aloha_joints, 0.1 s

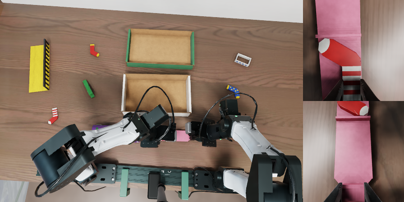R joints 3 81 28 -39 -38 -91, 168 -140 35, -3 62 -79, 100 4 -1, 22. L joints -53 91 40 -25 12 36, 152 3 32, 0 -33 -95, -100 -2 1, 18. Camera 10 23 925, 31 1 -95, 6 -100 1
[-0.918, 1.583, 0.706, -0.440, 0.209, 0.628, 0.20, 0.047, 1.410, 0.496, -0.676, -0.666, -1.582, 0.24]

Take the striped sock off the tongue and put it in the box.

[-0.919, 1.541, 0.732, -0.504, 0.207, 0.623, 0.00, 0.047, 1.410, 0.496, -0.676, -0.667, -1.582, 0.00]
